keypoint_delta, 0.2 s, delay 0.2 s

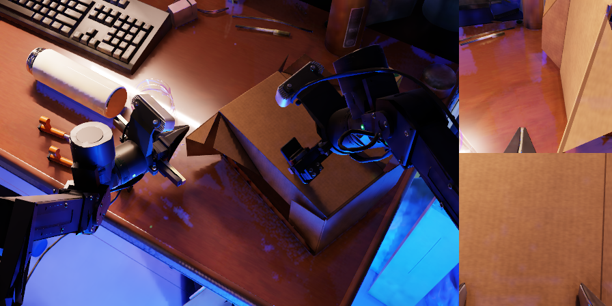R 107 716 453, -37 84 40, 73 -1 68, 80. L -93 806 530, 71 25 66, 68 0 -73, 0. Camera 874, -1 86 52, 100 2 0

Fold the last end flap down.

R501518495512513479519514486 L521506459499503501499503501
